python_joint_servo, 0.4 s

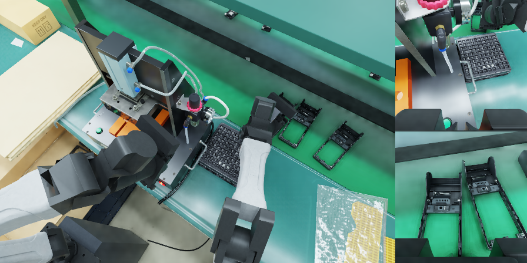R joints 14 152 129 -21 25 21, 638 -118 2, 73 -25 -63, -31 -95 1, 25. L joints -28 75 65 -37 -10 -11, 309 75 171, 67 -15 -73, -23 -97 0, 12. Camera 202 -94 745, 37 22 -90, 51 -86 0
right.servo_j([0.236, 2.648, 2.246, -0.362, 0.429, 0.362])
right.gripper.move(0.025)
left.servo_j([-0.487, 1.315, 1.128, -0.640, -0.178, -0.189])
left.gripper.move(0.012)

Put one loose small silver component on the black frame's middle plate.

right.servo_j([0.238, 2.646, 2.235, -0.352, 0.428, 0.355])
left.gripper.move(0.011)
